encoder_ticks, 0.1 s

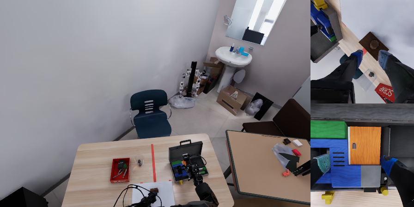R joints 25 33 -29 60 38 1 -44, 370 -234 60, 46 4 -89, 15 -99 3, 84. L joints -16 -39 85 94 66 -15 25, 201 27 53, 56 -46 -69, -25 70 -67, 28. Camera -103 26 1256, 70 -5 -71, -8 -100 -1
2329,2421,1713,2729,2475,2055,1542,84,1863,1603,3018,3120,2796,1872,2333,28

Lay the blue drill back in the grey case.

2333,2411,1710,2703,2471,2061,1560,65,1863,1603,3018,3120,2796,1872,2333,28
